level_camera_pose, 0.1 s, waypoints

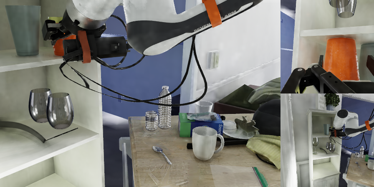R -189 67 742, -45 44 78, -86 1 -51, 77. Camera 544, 0 27 96, 100 0 0
R453517435455544578414501449077

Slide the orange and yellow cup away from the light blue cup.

R454520434455544577414500450045
